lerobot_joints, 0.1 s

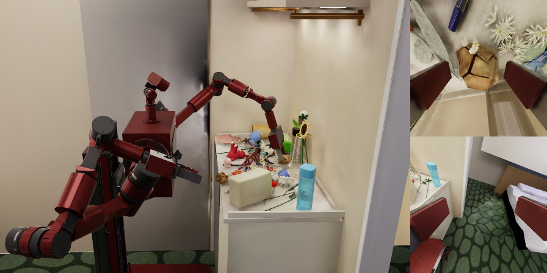R joints 148 27 -51 -130 128 92 34, 220 -490 364, 92 1 -38, 12 -95 28, 92. L joints -34 54 53 -79 57 -48 -4, 673 398 53, 32 -12 -94, 35 94 0, 70. Torso joints 502. Base. Head 22 38. Camera 241 -1503 856, 1 94 -34, 100 -1 0
{"right_j1.pos": 148.2, "right_j2.pos": 27.0, "right_j3.pos": -51.0, "right_j4.pos": -130.0, "right_j5.pos": 128.3, "right_j6.pos": 91.9, "right_j7.pos": 34.3, "right_grip.pos": 100, "left_j1.pos": -33.6, "left_j2.pos": 54.0, "left_j3.pos": 52.8, "left_j4.pos": -79.2, "left_j5.pos": 56.8, "left_j6.pos": -48.1, "left_j7.pos": -4.1, "left_grip.pos": 76, "t1.pos": 502.0, "forward.pos": 0.0, "left.pos": 0.0, "turn_left.pos": 0.0, "pan.pos": 21.8, "tilt.pos": 37.9}

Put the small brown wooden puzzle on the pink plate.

{"right_j1.pos": 148.2, "right_j2.pos": 27.0, "right_j3.pos": -51.0, "right_j4.pos": -130.0, "right_j5.pos": 128.3, "right_j6.pos": 91.9, "right_j7.pos": 34.3, "right_grip.pos": 100, "left_j1.pos": -33.4, "left_j2.pos": 54.1, "left_j3.pos": 52.8, "left_j4.pos": -78.9, "left_j5.pos": 56.8, "left_j6.pos": -47.7, "left_j7.pos": -4.1, "left_grip.pos": 76, "t1.pos": 502.0, "forward.pos": 0.0, "left.pos": 0.0, "turn_left.pos": 0.0, "pan.pos": 21.7, "tilt.pos": 37.8}
